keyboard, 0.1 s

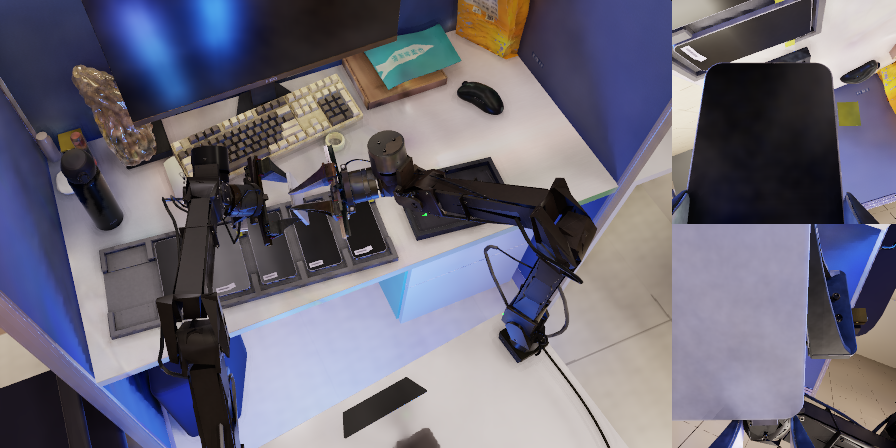R -78 952 623, -98 16 -14, 19 33 -93, 24. L -88 1026 671, 76 55 35, -18 -34 92, 76. Camera 1209, -1 86 52, 100 1 0

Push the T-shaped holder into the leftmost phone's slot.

R> s1 L> x14
